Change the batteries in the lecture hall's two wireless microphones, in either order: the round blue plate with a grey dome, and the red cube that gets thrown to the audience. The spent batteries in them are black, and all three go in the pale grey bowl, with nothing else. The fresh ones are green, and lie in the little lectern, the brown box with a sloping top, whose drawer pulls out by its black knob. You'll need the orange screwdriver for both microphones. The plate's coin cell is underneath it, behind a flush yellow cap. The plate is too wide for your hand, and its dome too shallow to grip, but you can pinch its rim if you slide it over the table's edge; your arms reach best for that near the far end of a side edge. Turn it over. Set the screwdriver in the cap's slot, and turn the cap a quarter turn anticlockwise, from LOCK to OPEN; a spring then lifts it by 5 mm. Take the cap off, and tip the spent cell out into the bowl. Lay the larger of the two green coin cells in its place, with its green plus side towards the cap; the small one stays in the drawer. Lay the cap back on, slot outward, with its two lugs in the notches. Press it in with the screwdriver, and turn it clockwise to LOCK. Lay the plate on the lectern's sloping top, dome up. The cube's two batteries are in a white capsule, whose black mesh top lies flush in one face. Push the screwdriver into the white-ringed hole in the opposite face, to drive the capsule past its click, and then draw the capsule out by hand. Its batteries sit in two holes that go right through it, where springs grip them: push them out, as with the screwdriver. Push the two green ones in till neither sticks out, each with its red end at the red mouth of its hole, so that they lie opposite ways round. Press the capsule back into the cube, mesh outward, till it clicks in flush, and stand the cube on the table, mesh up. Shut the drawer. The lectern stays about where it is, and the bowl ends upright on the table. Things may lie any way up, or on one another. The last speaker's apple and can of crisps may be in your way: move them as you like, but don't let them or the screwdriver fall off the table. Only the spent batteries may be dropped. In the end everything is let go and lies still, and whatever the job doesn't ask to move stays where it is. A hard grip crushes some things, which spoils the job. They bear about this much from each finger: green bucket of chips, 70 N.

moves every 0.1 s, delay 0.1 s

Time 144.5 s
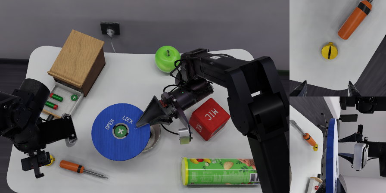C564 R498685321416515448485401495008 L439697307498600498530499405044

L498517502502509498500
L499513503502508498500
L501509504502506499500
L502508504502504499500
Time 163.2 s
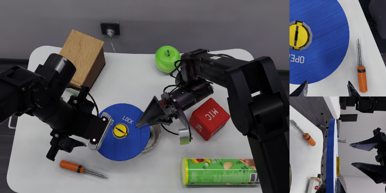C564 R498685321416515448485401496008 L469681312542590492462510408042

L481502482488499479500
L485513484489499481500
L488522486490500483500
L490525488492500485500
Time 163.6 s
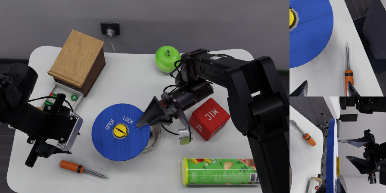C564 R498686321416515448485401496008 L461686308562577484468505405042

L490523491494499486500
L492520492494499487500
L494516493495499488500
L497511493496499490500
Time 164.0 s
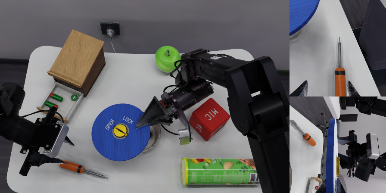C564 R498686321416515448485401496008 L456697305572566479470502404042

L498507494496499491500
L500503495497500493500
L500501495497500494500
L501500496497499494500
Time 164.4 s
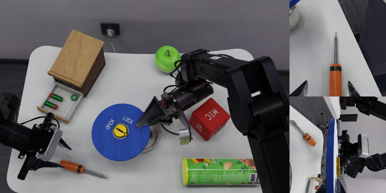C564 R498686321416515448485401496008 L454702304577561478471502404042

L500500495496499495500
L501500496496499495500
L501500496496499495500
L500499495496498494500
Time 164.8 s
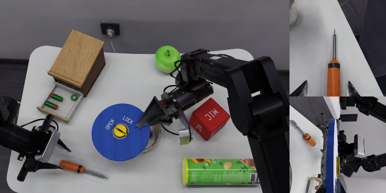C564 R498686321416515448485401496008 L453705304578558477471502404042

L501497496497498495500
L503494496497499496500
L504493496497499497500
L504493496497499497500
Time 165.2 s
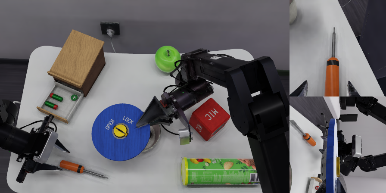C564 R498686321416515448485401496008 L452706304580556478472502404042

L503493496497499497500
L503493497497499497500
L503495497497500498500
L502497498
